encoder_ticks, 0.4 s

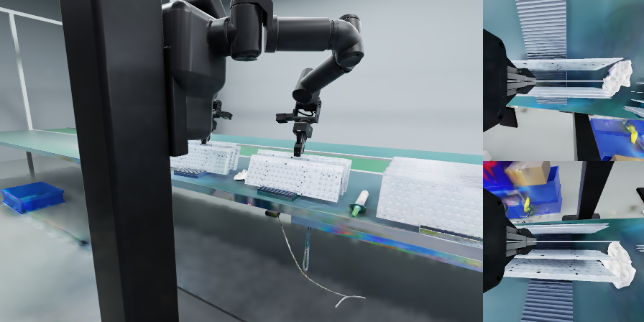R joints -94 -56 115 -114 -25 53 72, 328 -271 132, -40 1 -92, 92 -2 -40, 3. L joints -92 50 -112 -101 24 52 -75, 381 260 133, -38 -3 -92, -92 -8 38, 3. Camera -649 -621 321, 83 52 -21, 54 -84 0
981,1406,3355,757,1766,2653,2865,3,996,2622,777,894,2322,2635,1192,3

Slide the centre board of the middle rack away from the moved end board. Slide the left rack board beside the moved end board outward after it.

981,1399,3356,744,1764,2659,2862,0,999,2615,776,907,2321,2628,1189,0
